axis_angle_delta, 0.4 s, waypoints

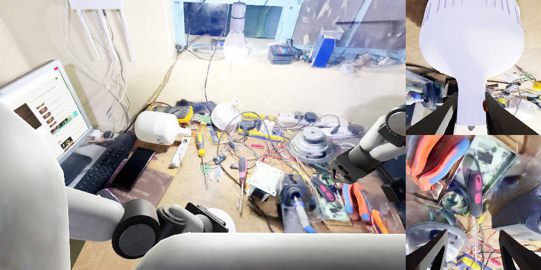R 378 -326 136, 16 -4 -99, -44 89 -11, 54. L 253 38 110, 45 -34 -83, 59 80 -1, 27. Base. Camera 64 61 617, 70 1 -72, 1 -100 0

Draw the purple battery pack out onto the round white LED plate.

right position: -0.1 0.0 -0.1; rotation: -0.70 -0.72 0.00 0.4; gripper: 5.4
left position: 0.0 0.2 0.0; rotation: 0.74 0.34 0.58 0.7; gripper: 5.4
base: 0.0 0.0 0.0
